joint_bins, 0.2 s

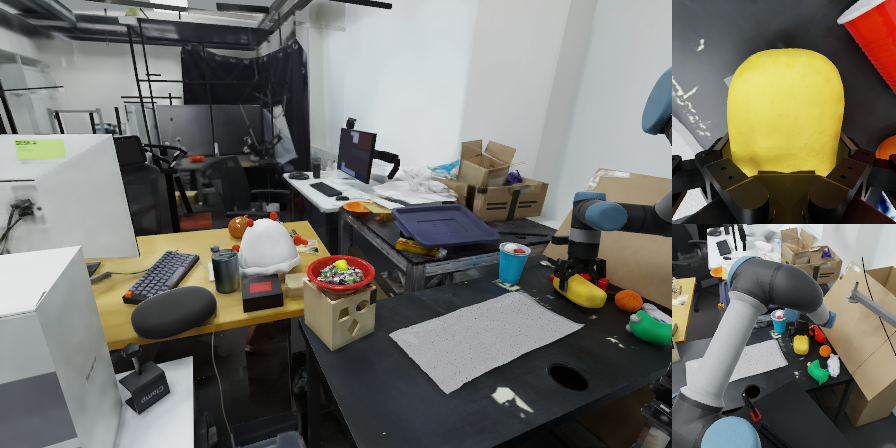R joints -242 -31 78 -127 -94 -23, 427 -552 50, -15 11 -98, -62 -78 0, 85. Camera 253 596 579, 71 -61 -34, -65 -76 1

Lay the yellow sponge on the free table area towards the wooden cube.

128 128 127 129 129 128 135
